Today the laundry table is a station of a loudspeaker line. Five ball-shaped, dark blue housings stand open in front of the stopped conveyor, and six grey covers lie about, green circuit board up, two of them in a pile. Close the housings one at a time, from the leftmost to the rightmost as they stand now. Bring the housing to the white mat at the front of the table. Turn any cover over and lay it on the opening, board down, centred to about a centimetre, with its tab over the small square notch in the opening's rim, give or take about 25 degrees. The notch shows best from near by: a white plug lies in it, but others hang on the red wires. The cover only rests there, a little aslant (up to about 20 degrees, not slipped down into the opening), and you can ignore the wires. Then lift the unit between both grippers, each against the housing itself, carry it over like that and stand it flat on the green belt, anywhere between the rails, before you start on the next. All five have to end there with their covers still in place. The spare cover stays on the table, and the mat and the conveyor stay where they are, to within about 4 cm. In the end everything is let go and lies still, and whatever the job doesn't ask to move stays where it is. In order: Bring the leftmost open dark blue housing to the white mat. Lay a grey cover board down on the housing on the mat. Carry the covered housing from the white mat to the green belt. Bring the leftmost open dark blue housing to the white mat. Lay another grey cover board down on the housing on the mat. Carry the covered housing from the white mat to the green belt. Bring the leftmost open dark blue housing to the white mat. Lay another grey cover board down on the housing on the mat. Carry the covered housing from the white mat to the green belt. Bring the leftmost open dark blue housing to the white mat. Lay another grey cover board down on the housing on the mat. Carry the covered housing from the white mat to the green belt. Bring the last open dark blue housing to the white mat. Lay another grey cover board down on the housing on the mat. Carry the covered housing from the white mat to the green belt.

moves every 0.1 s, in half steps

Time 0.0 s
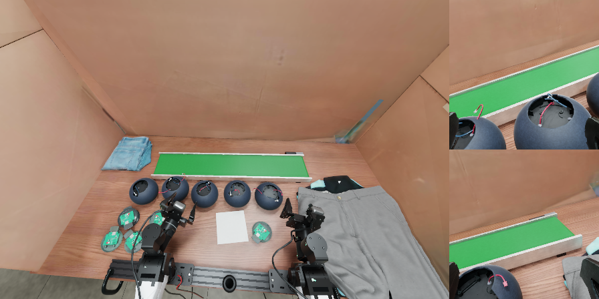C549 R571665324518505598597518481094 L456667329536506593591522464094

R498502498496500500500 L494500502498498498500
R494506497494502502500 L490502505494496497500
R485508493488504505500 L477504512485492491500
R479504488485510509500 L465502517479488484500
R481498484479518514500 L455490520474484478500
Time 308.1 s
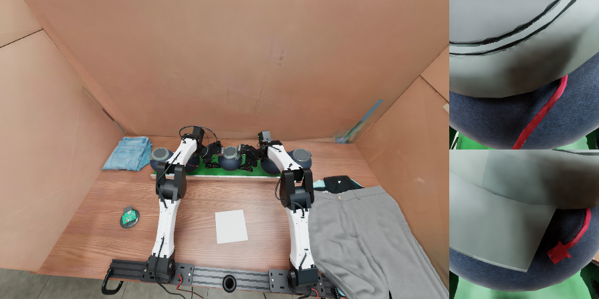C549 R517693394432570522516486598094 L490693396568572509498514401094

R511488493501498494500 L484482495500500500500
R525476492501502494500 L470470496500498502500
R540446479501510494500 L457444486500490502500
R549418464501516494500 L446416474502482500500
R558392447502530496500 L436390455504468500500
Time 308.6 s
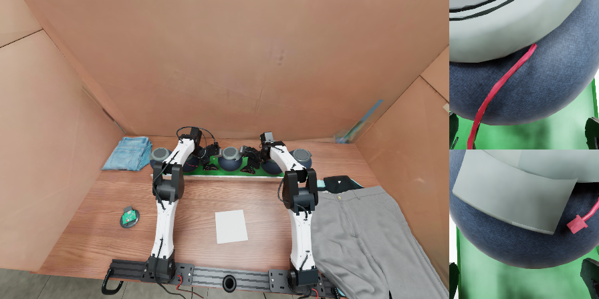C549 R521690388434572521520490598094 L486691391567574508501509400094

R561378439504542498500 L433372445506456498500
R559396435502548498500 L437388439502452498500
R557420435496548498500 L441414439496452496500
R550450448492542497500 L450446450492458497500
R552462450492544497500 L448460450490458499500
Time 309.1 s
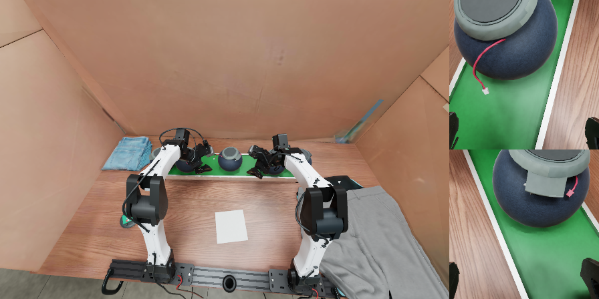C549 R529675373440572534542492590094 L476675379563573525526509404094

R554462445494546497500 L445460446492454499500
R550462452496542496500 L450458454496460498500
R552454452500544496500 L448452454498458498500
R554458447498546496500 L446458450496456498500
R550466450498542496500 L450466454496460498500
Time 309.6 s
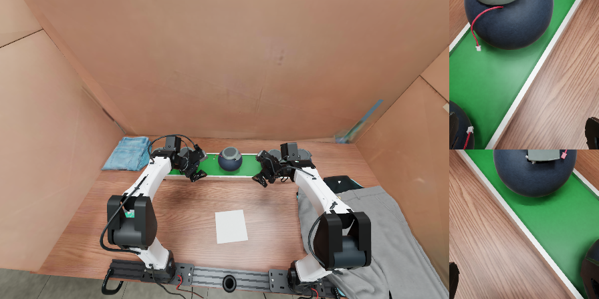C549 R536669361449574544562497578094 L469670367556575535548505413094

R552462450498544496500 L448462454498458498500
R555466443496546496500 L446464448496456498500
R554470449496542496500 L450468454496460500500
R556468445496544496500 L450464452498458500500
R555472443494546497500 L447472446494458499500
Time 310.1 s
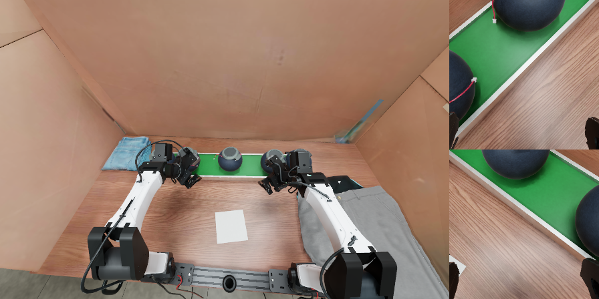C549 R543664349459575552578500562094 L461665357548575546567503426094

R552476446494542497500 L449476446494460499500
R547476458498538496500 L452476454496462498500
R543484466498532496500 L458480459496466500500
R538488471496528494500 L461482463494470500500
R534488475498524494500 L465484471496474500500
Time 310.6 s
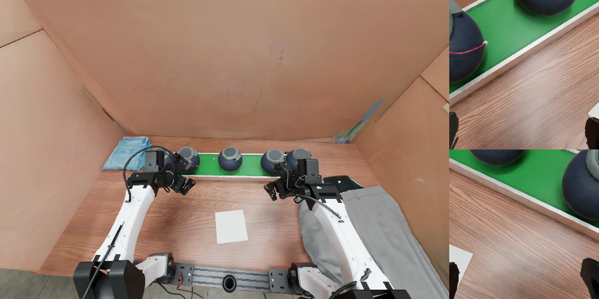C549 R548660342467577556588502548094 L455662349540576551579500439094

R530488479500520494500 L468488477498478500500
R527490486500516494500 L476492482498484500500
R525494488500514494500 L479492484498486502500
R523494490500512494500 L478492482498486502500
R523494488501512494500 L476490480500484502500
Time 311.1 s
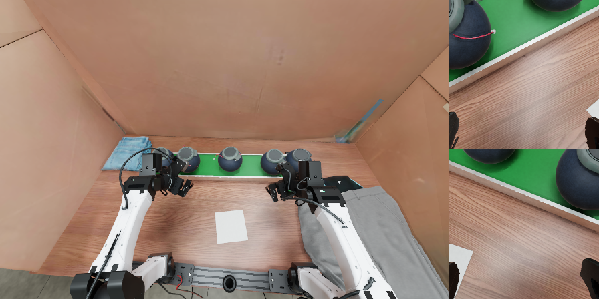C549 R549659339471577556590503543094 L453661346535577553584499446094

R523492488501512494500 L476488480500484502500
R521492488501512494500 L478488482500486502500
R519494492501510494500 L481492486498488502500
R520496494500508494500 L483494489498490500500
R518496495500508494500 L485494491500492502500
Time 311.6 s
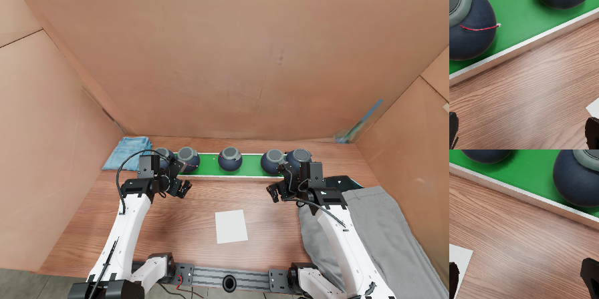C549 R550659338472577557591503541094 L451660344533578554587498450094

R518496495501508494500 L485494493500494502500
R518496497501506494500 L487494493502494502500
R516496497501506494500 L487494493502494502500
R510498497 L490494495
R504498500 L494496497
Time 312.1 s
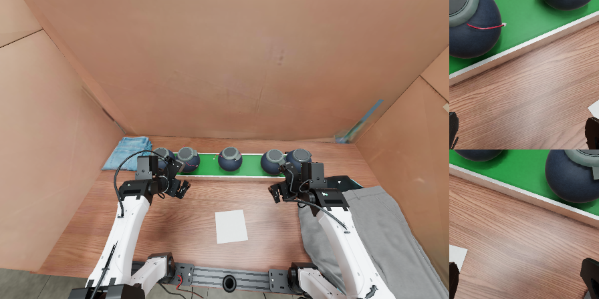C549 R552659338476578558593501538094 L450659343531577555588499452094

hold
hold
hold
hold
hold
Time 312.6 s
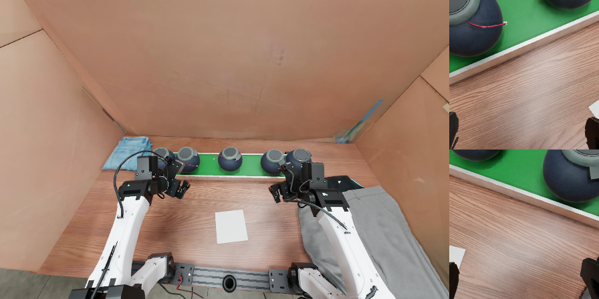C549 R553659338477578558593500537094 L450659343531577556588499453094

hold
hold
hold
hold
hold
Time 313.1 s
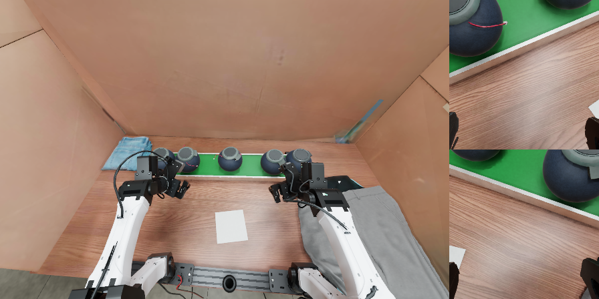C549 R553659338477578558593500537094 L450659343531577556588499453094

hold
hold
hold
hold
hold
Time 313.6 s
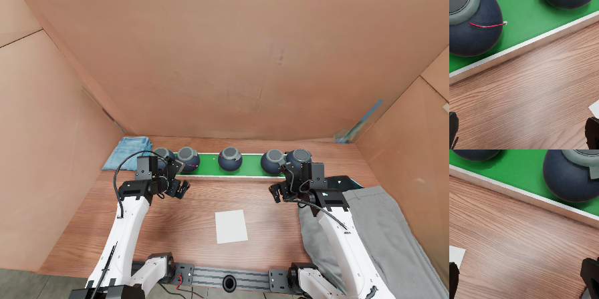C549 R553659338477578558593500537094 L450659343531577556588499453094

done
